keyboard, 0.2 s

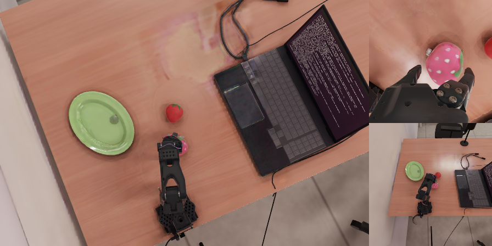R -41 1537 248, -1 100 3, 31 -3 95, 60. Camera 1587, 0 98 21, 100 0 0

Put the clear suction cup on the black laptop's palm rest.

> a36 r15 w15 q11 x41
